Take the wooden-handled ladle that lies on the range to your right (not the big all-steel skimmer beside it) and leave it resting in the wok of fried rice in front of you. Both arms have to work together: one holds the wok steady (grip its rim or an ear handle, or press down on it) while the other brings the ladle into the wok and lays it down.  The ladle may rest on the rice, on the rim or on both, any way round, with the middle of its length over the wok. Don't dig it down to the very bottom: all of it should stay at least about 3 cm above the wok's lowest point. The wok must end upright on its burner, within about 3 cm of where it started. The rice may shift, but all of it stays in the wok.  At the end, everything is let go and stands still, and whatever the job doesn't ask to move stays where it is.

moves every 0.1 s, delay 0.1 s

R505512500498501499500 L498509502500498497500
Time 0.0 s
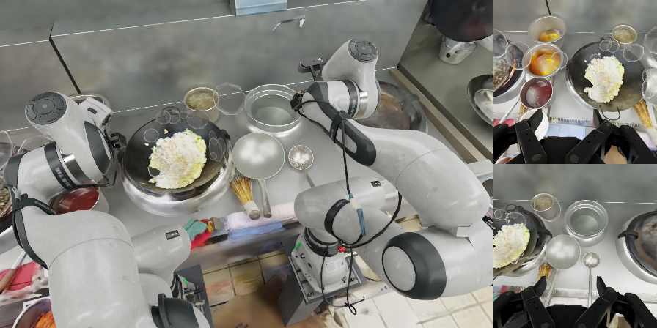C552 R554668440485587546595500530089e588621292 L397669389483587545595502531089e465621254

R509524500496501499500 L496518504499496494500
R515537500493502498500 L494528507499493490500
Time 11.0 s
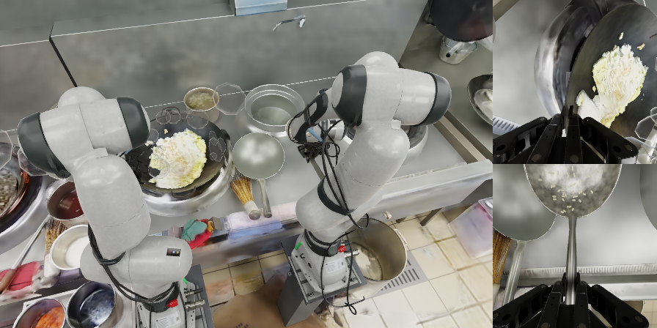C552 R571744443500600500598500521019e572593364 L396752417529586542549449571008e428600345

R469480503500493500490
R462475504500491500490
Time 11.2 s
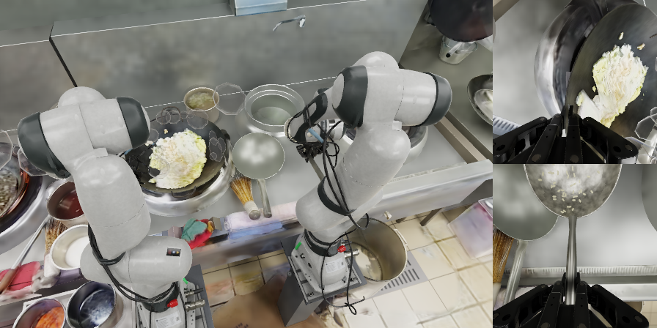C552 R569743443500600500597500524019e573593362 L396752417529586542549449571008e428600345

R458473505500490500490
R458473506500490500490
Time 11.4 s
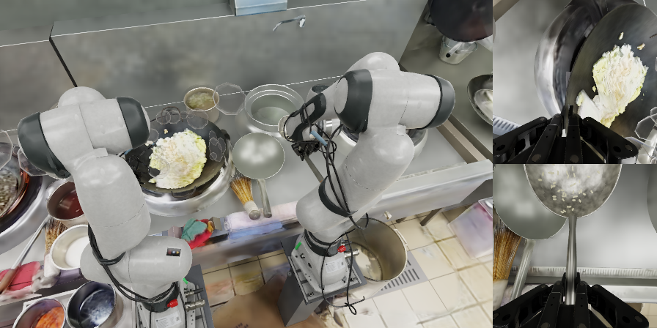C552 R563740443500600500596500529019e573593359 L396752417529586542549449571008e428600345

R458476507499490500490
R458478508499490500490
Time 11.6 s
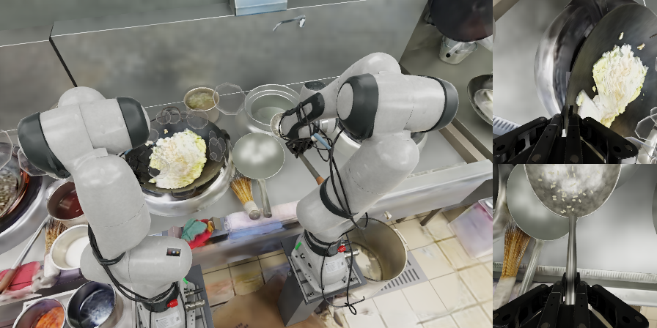C552 R556736444500600500594500534019e574592357 L396752417529586542549449571008e428600345

R456481508499490500490
R454484508499490500490
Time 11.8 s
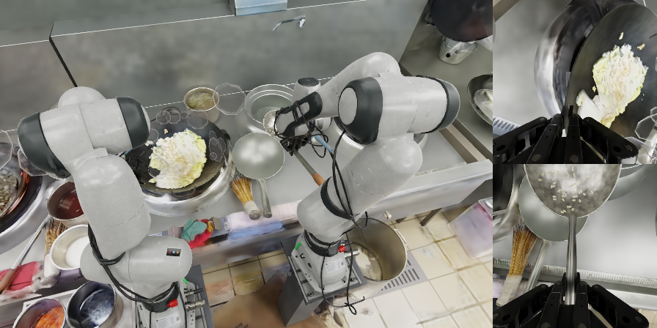C552 R551733445500600501592499539019e574592355 L396752417529586542549449571008e428600345

R452487507498489500490
R451489507498489500490
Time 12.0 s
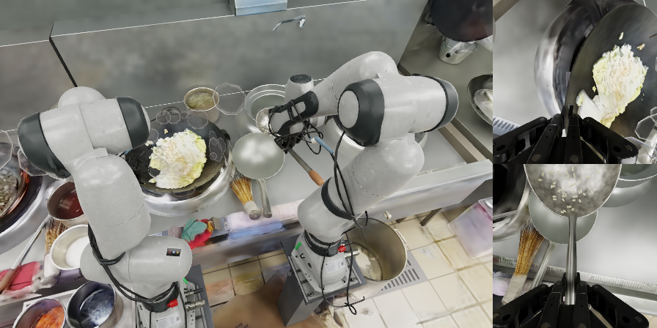C552 R544731445501600501590499545019e573592355 L396752417529586542549449571008e428600345

R450492508498489500490
R450495509498489500490
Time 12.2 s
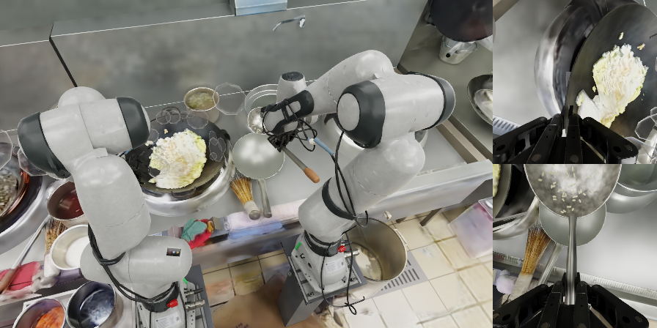C552 R537728445501600502587499550019e572592355 L396752417529586542549449571008e428600345

R449499509497488500490
R449502510497488500490
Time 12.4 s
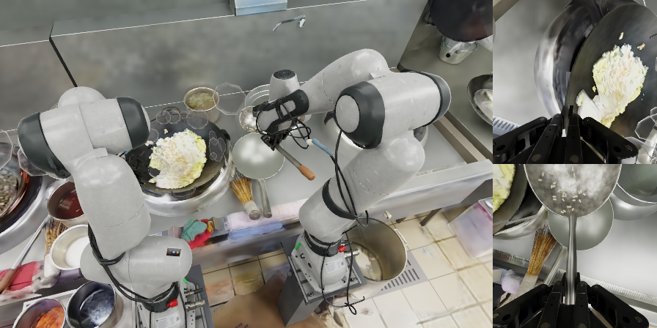C552 R530727446500600502584499554019e571592356 L396752417529586542549449571008e428600345

R449504510497487500490
R448506511497487500490
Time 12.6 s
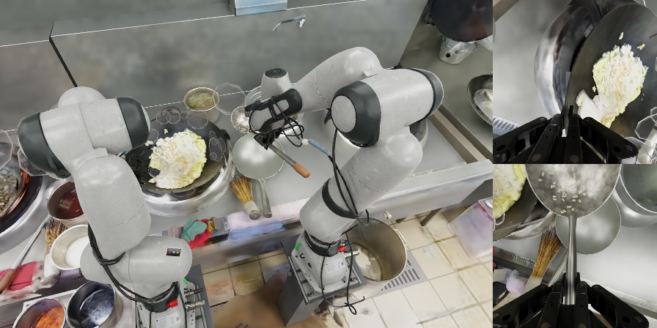C552 R523726446500600502581499559019e568592358 L396752417529586542549449571008e428600345

R448506510497487500490
R447506510497487499490
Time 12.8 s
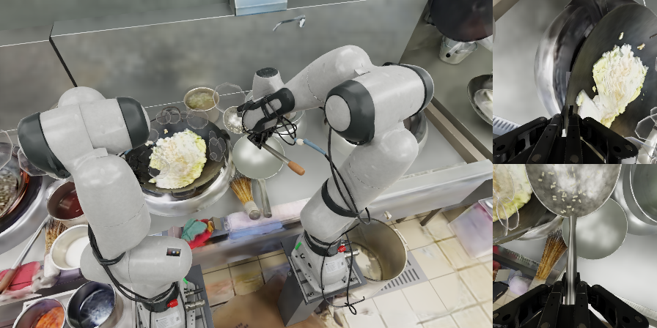C552 R516726447500600502577499564019e566593360 L396752417529586542549449571008e428600345

R447506510497486499490
R446507510497486499490
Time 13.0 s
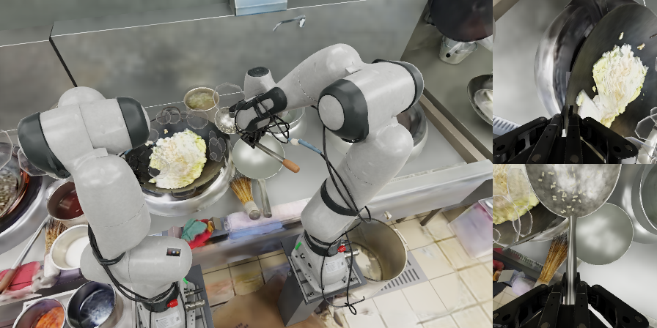C552 R510726448500600503573498568019e562593363 L396752417529586542549449571008e428600345

R446507510497486500490
R446508510496487500490
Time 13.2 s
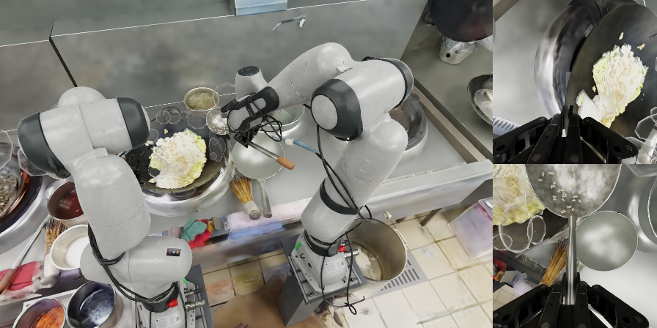C552 R502726448500600503568498573019e559594365 L396752417529586542549449571008e428600345

R446508509496487500490
R445508509496487500490
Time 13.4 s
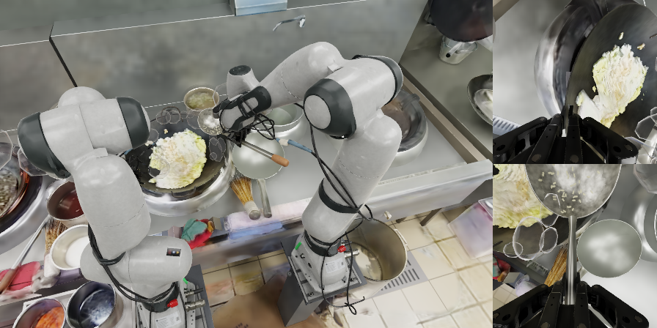C552 R496726449500600503564498577019e555594367 L396752417528586542549449571008e428600345

R445509509497487500490
R444509508497486500490
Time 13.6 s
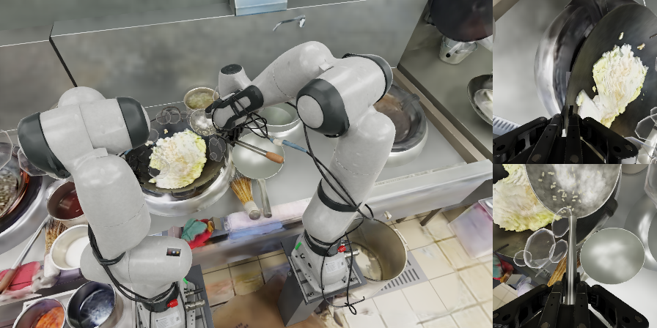C552 R489726450500600502559498581019e552596370 L396752417528586542549449571008e428600345

R444512508497486500490
R444514507496487500490
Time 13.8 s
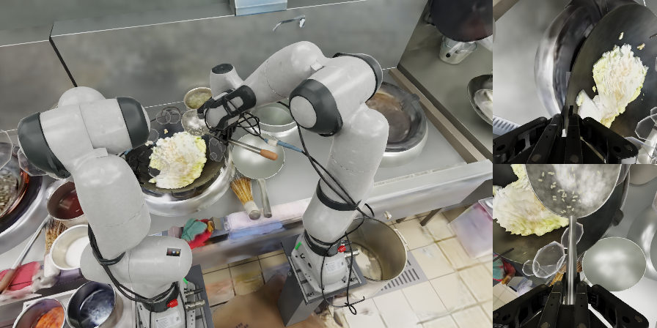C552 R482726451500600503554497584019e548597372 L396752417528586542549449571008e428600345

R445518507496487500490
R445522507496488499490
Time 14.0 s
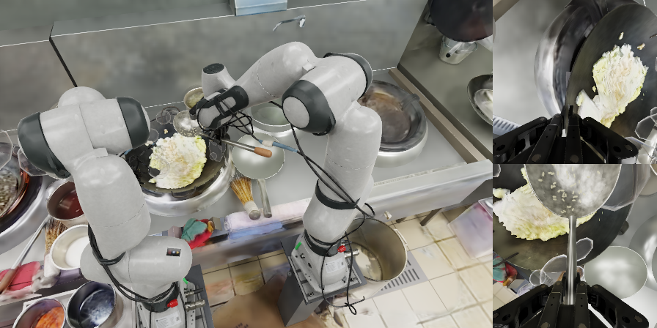C552 R475726451500600503548497587019e544599374 L396752417528586542549449571008e428600345

R446527507496488499490
R447531507496489500490
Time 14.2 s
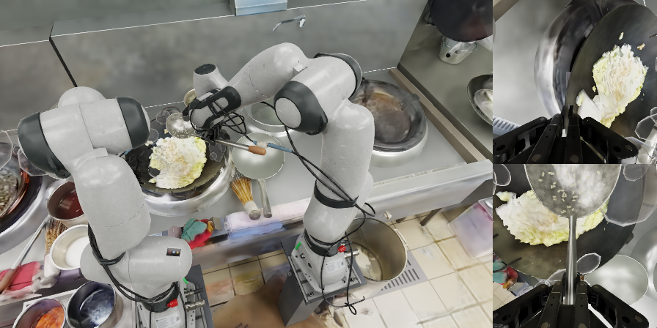C552 R468727452500600503544497590019e540601376 L396752417528586542549449571008e428600345

R450537507497490500490
R454541506497491500490
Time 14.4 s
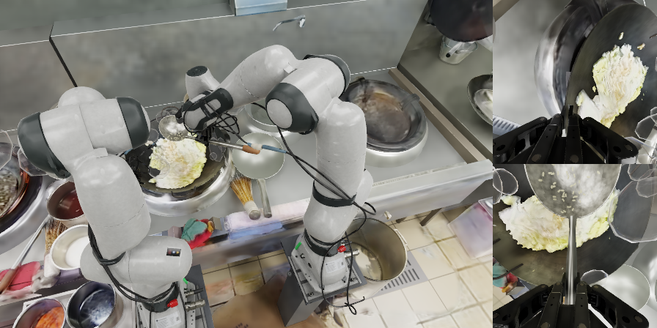C552 R462730452501600502539497592019e536604379 L396752417528586542549449571008e428600345

R458546506497492500490
R461548506497492500490
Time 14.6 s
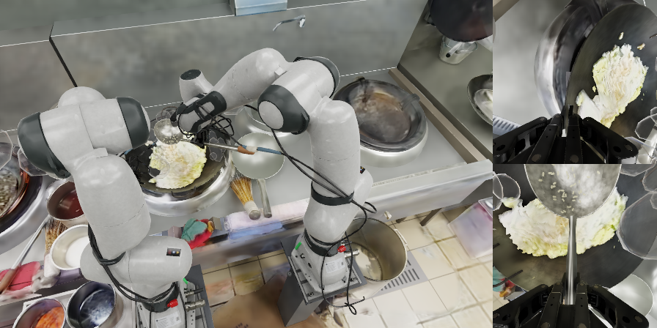C552 R456735453501600502536498593019e531607382 L396752417528586542549449571008e428600345

R469540506498494501490
R473539506498495501490
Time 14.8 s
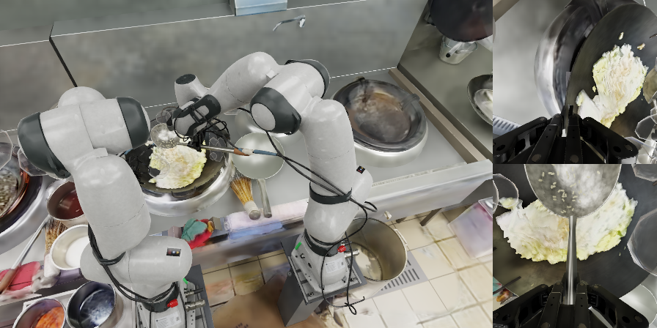C552 R453740453502600501533499594019e528610385 L396752417528586542549449571008e428600345

R476536506499496502490
R478534505499497502490
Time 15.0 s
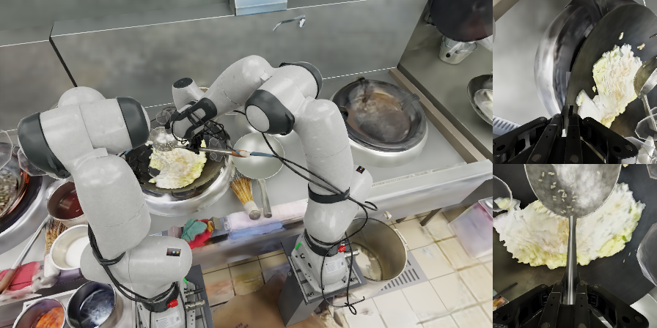C552 R450744453502600500532499595019e525613387 L396752417528586542549449571008e428600345

R480532504499497502490
R482529503499497502490
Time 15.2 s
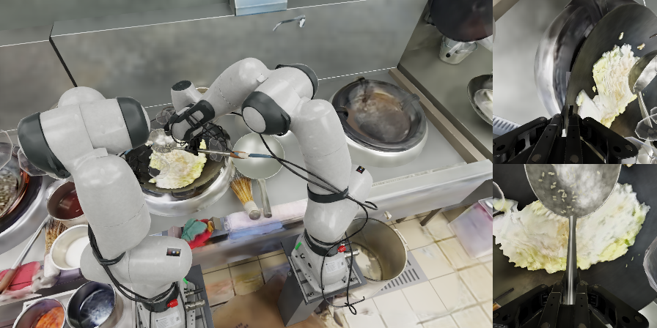C552 R449747454502600500531499595019e523615388 L396752417528586542549449571008e428600345

R483526502499497502490
R485524502499498502490
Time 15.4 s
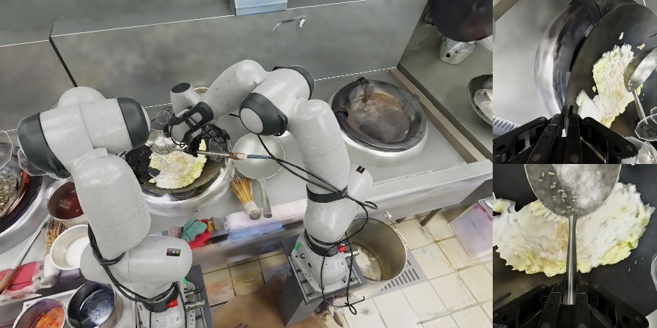C552 R448749454502600500531499595019e522617389 L396752417528586542549449571008e428600345

R486523501499498502490
R486523501
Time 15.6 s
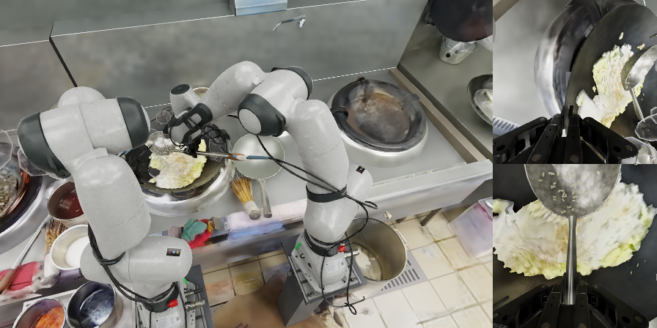C552 R447751454502600500531499595019e521618390 L396752417528586542549449571008e428600345

R486523501
R487521501
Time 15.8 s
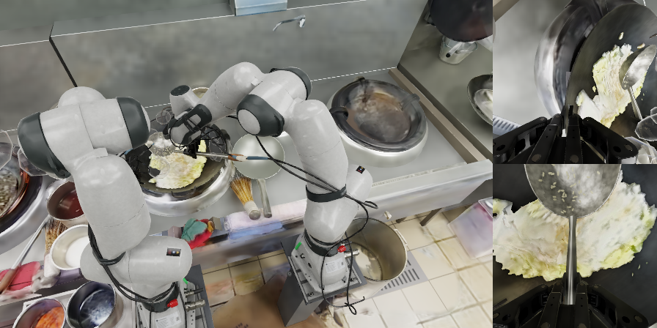C552 R446752454502600500530499595019e520619390 L396752417528586542549449571008e428600345

R488519500
R489516500
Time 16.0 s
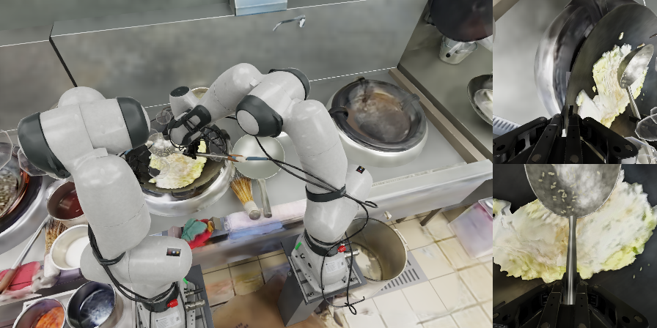C552 R446754454502600500530499595019e520620391 L396752417528586542549449571008e428600345

R489514500
R490514500
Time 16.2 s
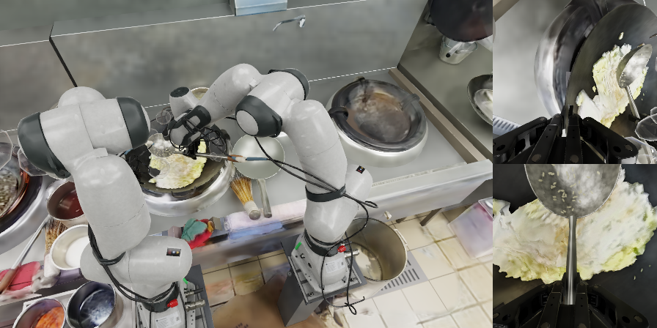C552 R446754454502600500530499595019e519620391 L396752417528586542549449571008e428600345

R490514500
R491513499
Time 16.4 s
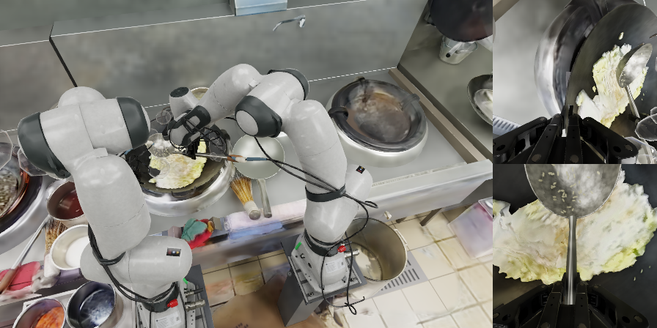C552 R445755455502600500530499595019e519621391 L396752417528586542549449571008e428600345

R494510499
R496505499
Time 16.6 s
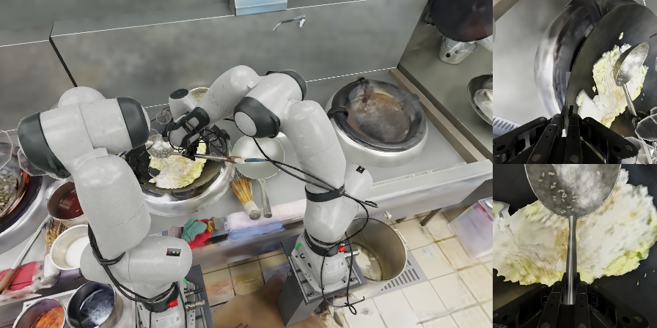C552 R444756455501600500529500596019e518622391 L396752417528586542549449571008e428600345

R498503500
R498502500
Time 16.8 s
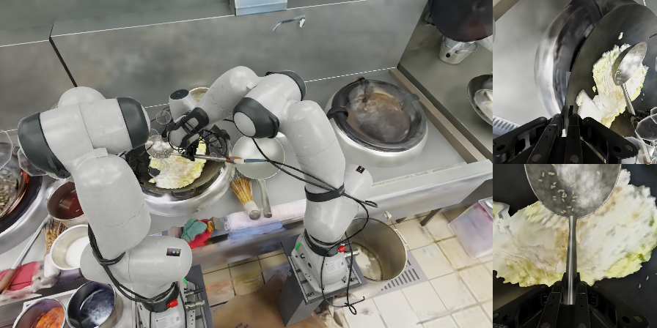C552 R444757454501600499529500596019e518623392 L396752417528586542549449571008e428600345

hold
hold
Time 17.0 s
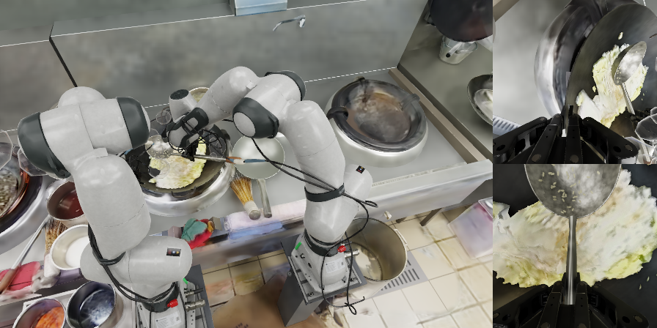C552 R443757455501600499529501596019e518623392 L396752417528586542549449571008e428600345

R500500499500500500540
R500499499500500500540
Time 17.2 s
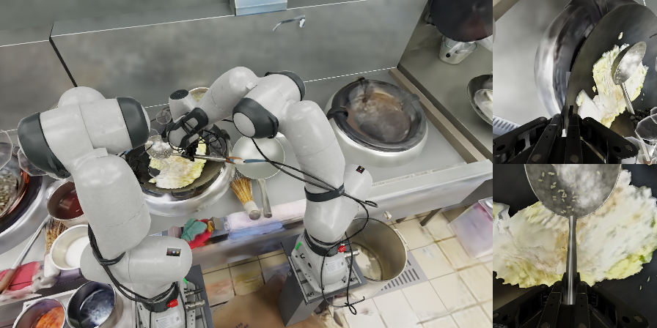C552 R443757455501600499529501596019e517623392 L396752417528586542549449571008e428600345

R501498500500500500540
R503498499500500499540
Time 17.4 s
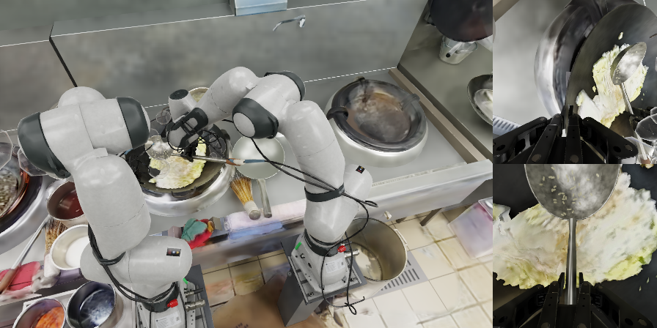C552 R442757455500600500529500596034e517623392 L396752417528586542549449571008e428600345

R505491498500500499540
R506483498500500499540
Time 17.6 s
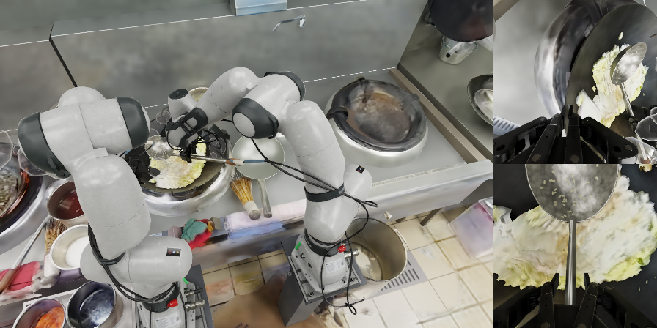C552 R442757455500600500529500596054e517623392 L396752417528586542549450571008e428600345

R507471497499500499529 L500500498499499500540
R509460496499500498520 L500500499499499500540
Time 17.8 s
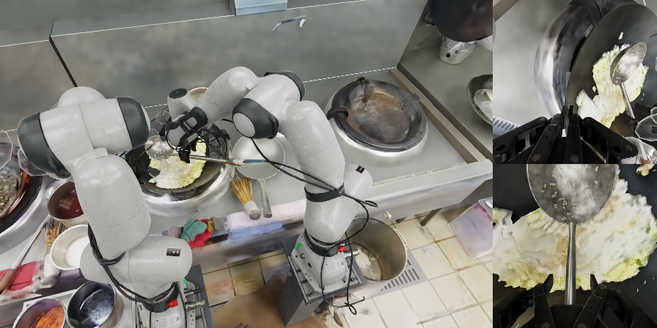C552 R441755456499600501529500596074e517623392 L396752417528586542549450571009e429600345

R514452493498500497510 L499499498499500500540
R518449491498500497500 L498498497500500501540
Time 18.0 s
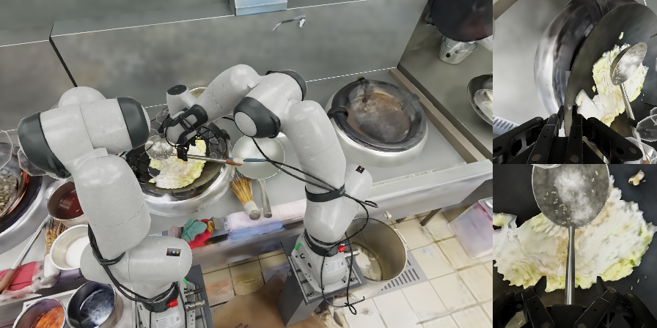C552 R440751456498600501529499596089e519621391 L397752417529586542548450572023e429600345

R524449489498500497500 L494489492500500501540
R528451488498500497500 L492480488500501501540
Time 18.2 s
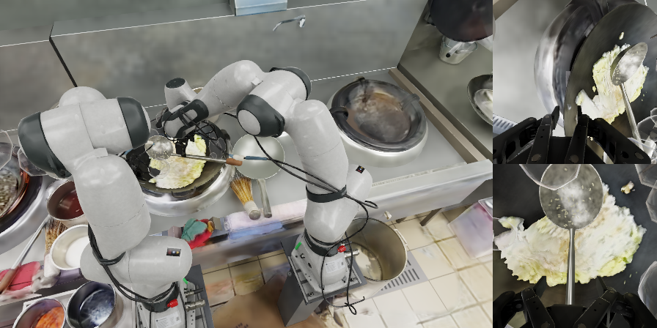C552 R439743456498600501529499596089e521618389 L396752417528587541548450572040e429600345

R534456486498500496500 L490469484500501500540
R538460485498500496500 L489459481502500500536
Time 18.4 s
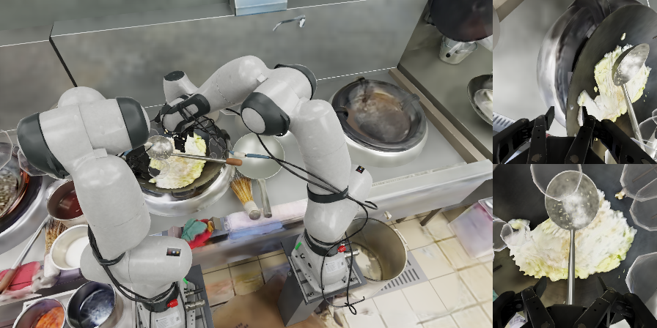C552 R440736456497600501528499596089e523615387 L395751416527588540549452573057e428600343

R537469485498500496500 L490457480503500499527
R534477486498500496500 L494460481503500499519
